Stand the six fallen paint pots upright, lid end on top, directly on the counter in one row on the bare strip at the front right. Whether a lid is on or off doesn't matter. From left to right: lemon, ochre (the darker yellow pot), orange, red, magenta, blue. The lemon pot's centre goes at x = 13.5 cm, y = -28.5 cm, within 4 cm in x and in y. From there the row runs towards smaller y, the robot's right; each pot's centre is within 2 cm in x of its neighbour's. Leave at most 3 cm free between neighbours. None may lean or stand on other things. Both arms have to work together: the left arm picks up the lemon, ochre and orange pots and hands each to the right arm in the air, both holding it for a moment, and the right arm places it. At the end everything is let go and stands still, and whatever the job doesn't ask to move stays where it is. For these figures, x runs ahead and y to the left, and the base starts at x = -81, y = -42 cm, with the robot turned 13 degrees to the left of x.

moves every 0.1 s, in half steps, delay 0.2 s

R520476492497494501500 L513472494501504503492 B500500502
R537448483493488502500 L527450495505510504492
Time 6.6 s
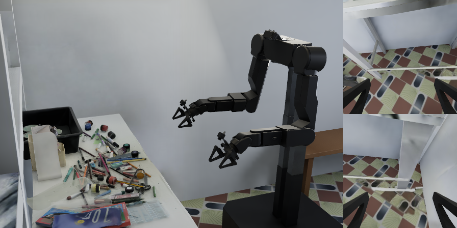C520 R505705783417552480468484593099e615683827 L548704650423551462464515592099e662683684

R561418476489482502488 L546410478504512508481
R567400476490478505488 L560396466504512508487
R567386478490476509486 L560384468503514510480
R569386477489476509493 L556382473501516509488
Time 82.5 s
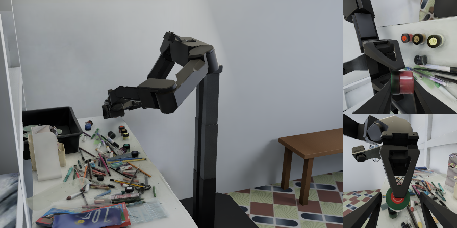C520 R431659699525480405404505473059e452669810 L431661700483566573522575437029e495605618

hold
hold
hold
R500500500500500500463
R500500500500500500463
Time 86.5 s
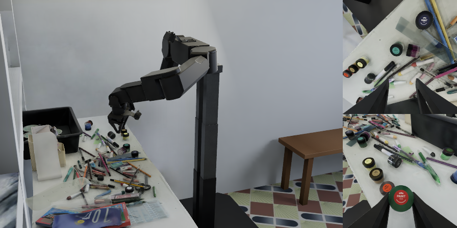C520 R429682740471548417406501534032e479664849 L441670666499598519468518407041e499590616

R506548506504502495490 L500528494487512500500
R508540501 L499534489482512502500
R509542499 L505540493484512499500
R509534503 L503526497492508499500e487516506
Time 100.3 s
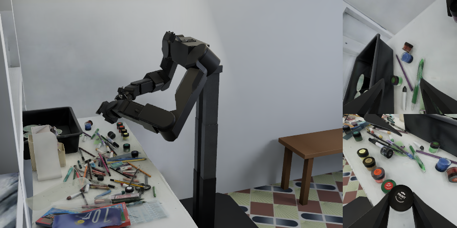C520 R426682752470548417406500534032e480655858 L409671720435544562569569523055e494647636

R502564505 L473510518518472479500
R504550499 L473510516519474477500
R502538501 L477516517517474476500
R503526503 L476516515517474474500
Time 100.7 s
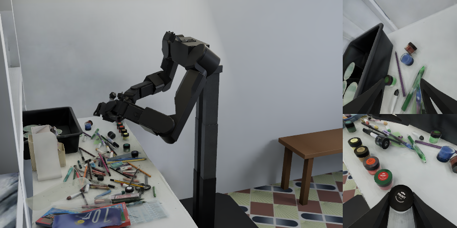C520 R425691753469549419407499536032e481656858 L405673724431548555572553544055e493655644

R504514501 L477514517517476474500
R504508501 L476516515515476474500
R504508501 L476516513518476472500
R504508501 L478520514518476472500
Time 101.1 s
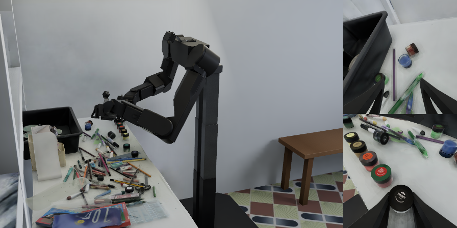C520 R425694753469549419407500536032e481657857 L401676728432555548571534561055e492660653

R504508501 L478522514516476472500
R504506501 L475526517516478472500
R504504501 L475526517515482476500
R502504501 L480522510510486482500
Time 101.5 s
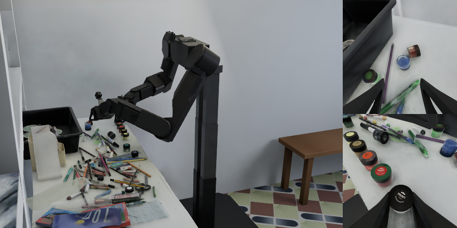C520 R425694753469550419407500536032e481657857 L398680730436562544565513575055e489664661

R502504501 L483520505505492491500
L484518503503496497500
L486518504
L485516506501498496500
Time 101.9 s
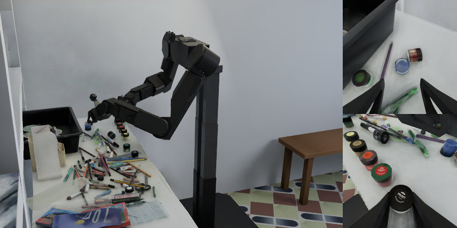C520 R425694753469549419407500536032e481657857 L394683733438566544560503580055e487665667

L487514508
L485512507
L485510506
L487506502
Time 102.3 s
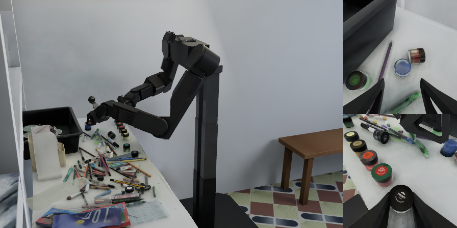C520 R425694753469549419407500536032e481657857 L393686734439566544559501581055e486665668

L487498500
L489494501
L489492501
L489490501
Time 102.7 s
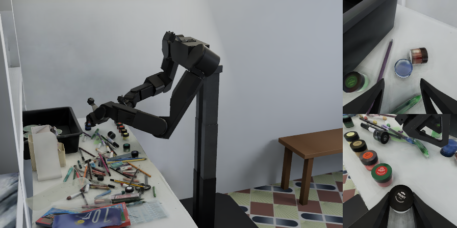C520 R425694753469549419407500536032e481657857 L392688734439567544558500581055e486665669

L490490499
L494492500
hold
hold
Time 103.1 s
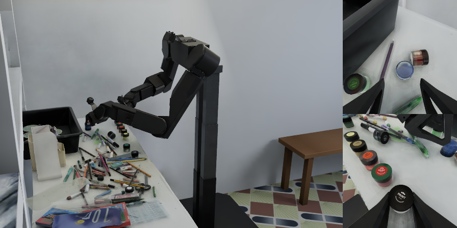C520 R425694753469549419407500536032e481657857 L391687734439566543558501581055e485665669

hold
R502500501500500500522 L494506511501498498500
R502500501500500500522 L491512520
R500498500500500500517 L493510521
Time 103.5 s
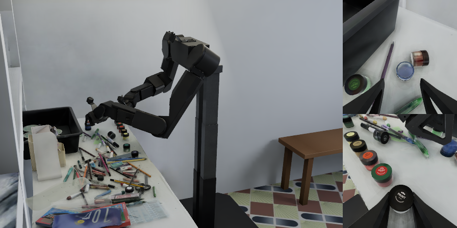C520 R425695753469549419407500536034e481657857 L391687734439566543558501581055e485665670

R492490499 L491512514
R492490499 L488514504
R492490499 L490514503
R492490499 L494510506
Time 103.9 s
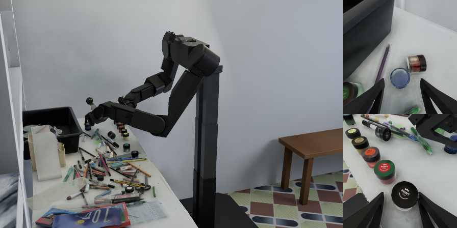C520 R427696753470550419406501535052e482657857 L389689738439566544558500581055e483665673

R494492500 L492510506
R496492501 L492510506e485486499
R496494501 L492510504e484486497
R498494499 L493510502
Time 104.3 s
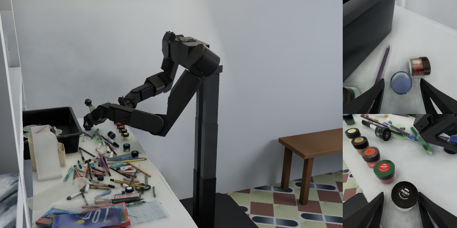C520 R427696754470550419406501535052e482657857 L387692739439566544558500582055e481664674

R498494499 L496508494
R498494499 L501506498
R499494497
R499494497
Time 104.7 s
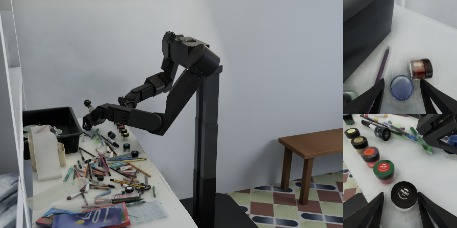C520 R427696754470550419407501535052e482657857 L386693740439566543558500581055e480662674

R498496499
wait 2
L500500500501500498467
L500500500501500498467
L500498500500500500479
L498498499498500499491
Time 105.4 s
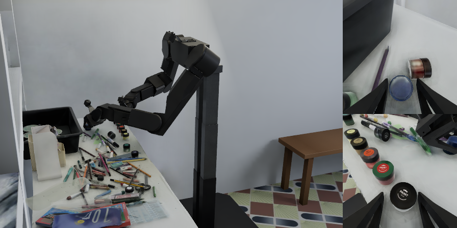C520 R426696753470550419407501535052e481657857 L386693740439566544558500581038e479662674

L500498500498500499491
L500498500500500500491
hold
hold
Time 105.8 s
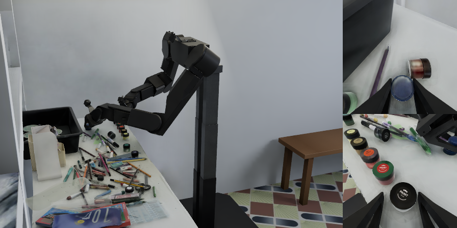C520 R426696753470550419407501536052e481657857 L386693740439567543558500581032e479662674

L500474494
L501448492
L503422491506498500490
L505404491513498500490
L503404484512496502490
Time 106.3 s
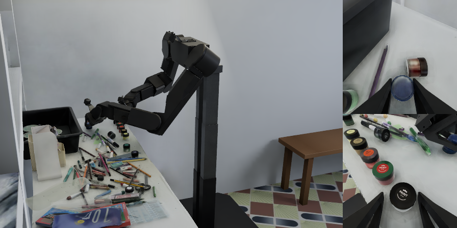C520 R426695753469550419407500536052e481657857 L387690740442569543559499581032e479662674

L503418478520494496490
L508428482531492490490
L512440472532488486490
L519448475535490485490
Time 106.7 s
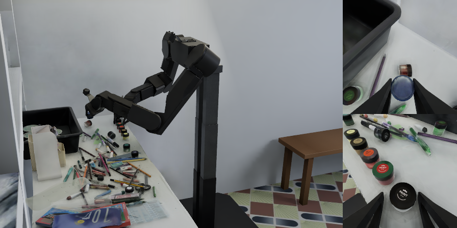C520 R426695753469550419407500536052e481657857 L389674739446566551555482581032e479662673

R504488506 L527460471535490485490
R507476515 L531472466534490482490e535520485
R513460524500498500506 L533478461534490482490e541522480
R521454532502498501506 L532480452531488485490
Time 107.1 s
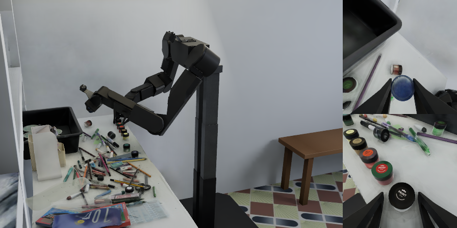C520 R426694754469550419407500536052e482657857 L393666737450560563548459578032e482664672

R529444521496498501505 L535486453533488484490
R534434505489498501500 L538492456534490482490
R533438478481498500500 L535494453534488482490
R532448462477498500500 L534492450531488483490e549520481
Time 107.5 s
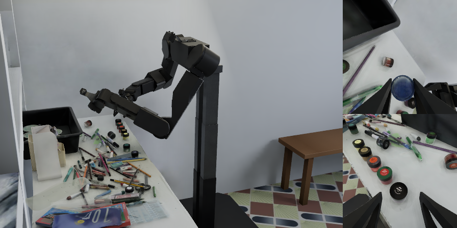C520 R427683758468547418407500536058e483652862 L399662730455549574535433565032e490669671

R528462448475498500500 L536494451531490483490e550518479
R530468438473498499500 L535496447529490483490
R527470435473498499500 L534494450532488481490
R527472435473498499500 L537494456531488483490
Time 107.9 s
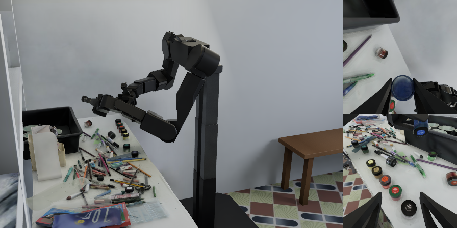C520 R430674752467535412407504536058e485654860 L404661724457539581522417551032e497672670

R523468434472498501500 L537492454533488484490e553516487
R523468434472498501500 L537492454533488484490e553514482
R523468434474498502500 L537498447527488482490
R522470436474500502500 L538494452530488481490
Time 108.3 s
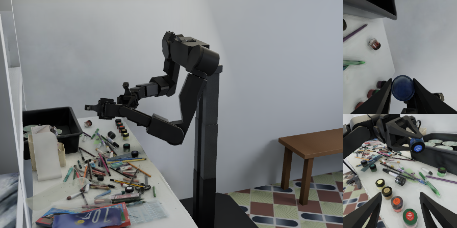C520 R433668740467518407407510535058e488664852 L411660718457524587507405529032e505676670

R520472435474500502500 L537492456529490483490
R518474434475498500500 L538490456531490485490
R510478434475498500500 L537490456531488483490e550512496
R504484434477498500500 L538492458534488482490e553510495
